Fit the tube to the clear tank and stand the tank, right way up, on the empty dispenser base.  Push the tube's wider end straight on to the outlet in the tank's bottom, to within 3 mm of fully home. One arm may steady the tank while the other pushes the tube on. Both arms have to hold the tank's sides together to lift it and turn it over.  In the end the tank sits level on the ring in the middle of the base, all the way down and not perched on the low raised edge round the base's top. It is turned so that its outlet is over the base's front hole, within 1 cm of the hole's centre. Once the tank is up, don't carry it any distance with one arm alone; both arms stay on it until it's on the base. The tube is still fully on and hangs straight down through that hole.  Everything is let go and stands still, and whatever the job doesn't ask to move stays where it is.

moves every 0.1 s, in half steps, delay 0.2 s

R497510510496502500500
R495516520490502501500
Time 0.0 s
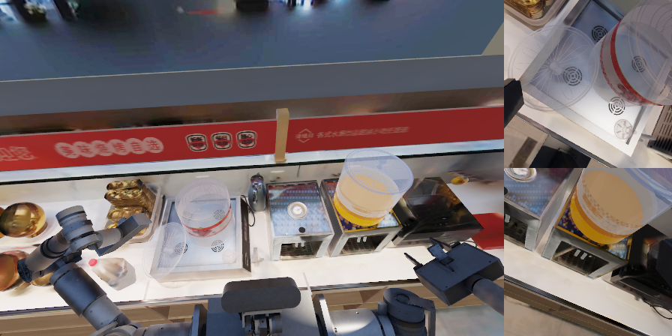C546 R621667323497563578585461535080e682666241 L388692357495582556580469552081e327673317

R490544540478504503495
R485564557468508502495
R482588569460510500494
R480602575456512500496
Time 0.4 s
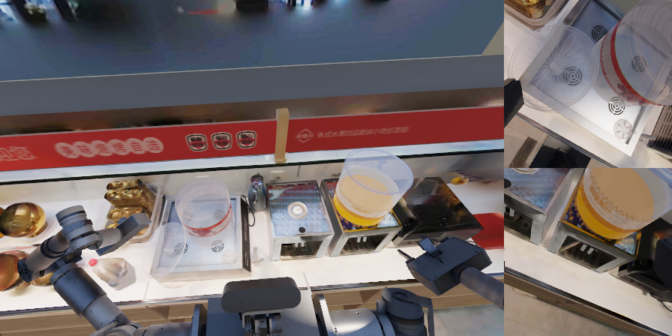C546 R619673329498571571586466537076e680659243 L388692357495582556580469552081e327673317

R478612569456512500494
R475616563458510500495
R471622555462510500494
R470626546466510498496
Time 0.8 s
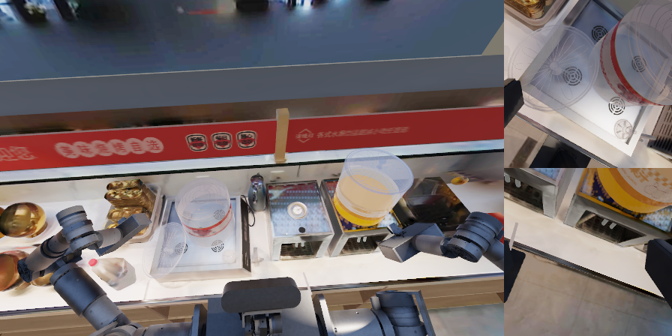C546 R614694344501588548589478539067e672636256 L388692357495582556580469552081e327673317

R468626534470508496495
R464628528474508497500
R463630518476508499494
R461630510478506499495
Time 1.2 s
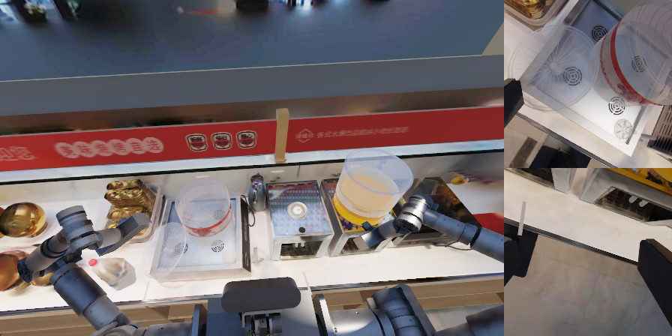C546 R606719353504596528592486536059e660620283 L388692357495582556580469552081e327673317

R460630502482506497495
R458630494484506497500
R459628486486504499495
R457628482486504499495
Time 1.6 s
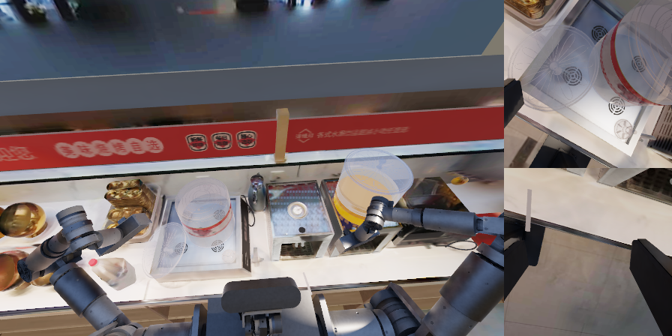C546 R597745355505599516594490532052e645618313 L388692357495582556580469552081e327673317

R457628478488504499500
R455628476490502501500
R457626472488502501500
R457626472490502501500
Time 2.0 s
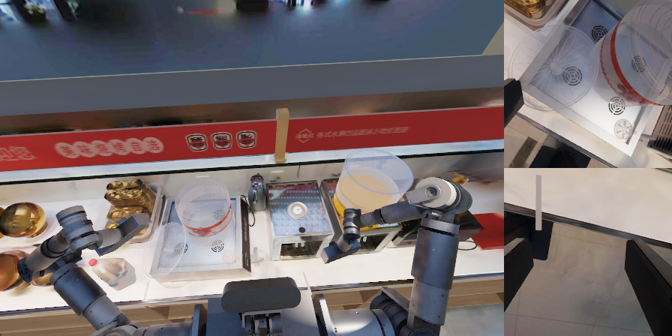C546 R588771352504600508596494529047e626627340 L388692357495582556580469552081e327673317

R457628472492504502500e397606587
R458628470492504502500e412620573
R464630470494504502500
R466632470494504504500
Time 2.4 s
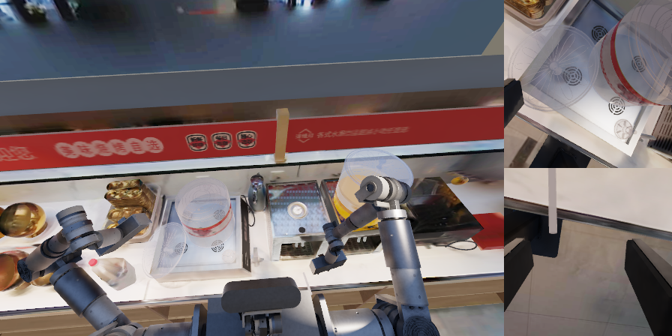C546 R579797347503600502597497525047e608647359 L388692357495582556580469552081e327673317

R473620475496504504500
R481608481500506502500
R489576487
R492548492500504502500e516560505
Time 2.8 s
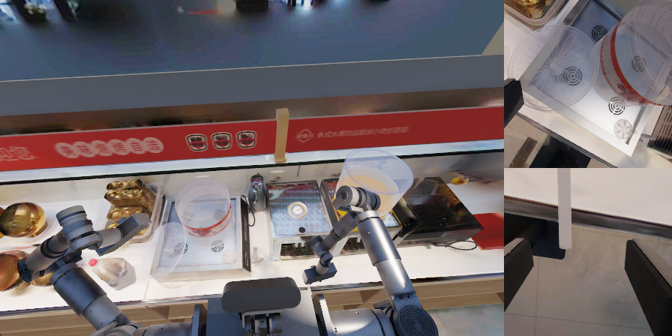C546 R574822343501600500598499522047e600673368 L388692357495582556580469552081e327673317

R498520498e518530501
R500506502
R500502506
R500502506
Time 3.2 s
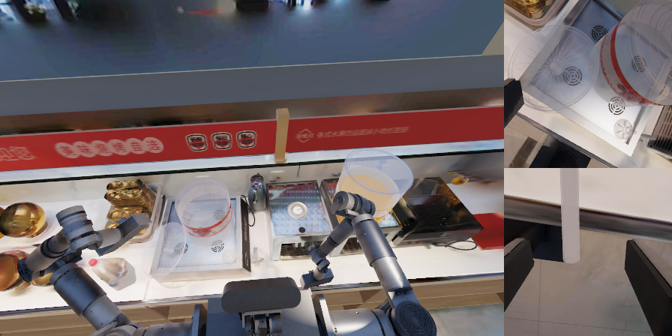C546 R572830341500600500598500520047e601685370 L388692357495582556580469552081e327673317

R500500506
R500500508
R500502508
R500502506
R500500506
R500500508
R500502508
R500502506
R500500506
R500500506
R500500508
R500502508
R500502508
R500500506
R500500506
R500502506
R500502506
R502500506
R500500508
R500502508
R500502508
R498510508502502500495
R496518508502502500495
R490534507500500500490
R485546509500502500492
R492540508502502500494
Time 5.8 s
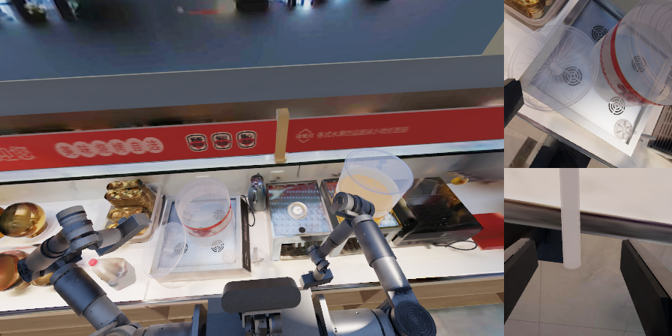C546 R571833341500600500598500520039e601687370 L388692357495582556580469552081e327673317

R498528504
R500518504500500500494
R500514504500500500495
R502512506502502500494
